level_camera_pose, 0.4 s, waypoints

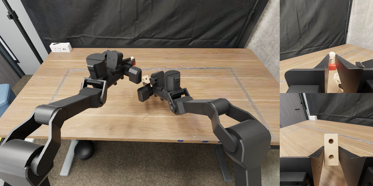R 22 515 536, -58 28 77, 81 7 58, 22. L -43 378 530, 57 4 82, 82 -1 -57, 9. Camera 620, -2 74 67, 100 2 0
R505629384442528577581507558022 L489595382557504582582499443009

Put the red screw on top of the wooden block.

R511638383456563564585505553000 L489595382557504582582499443000
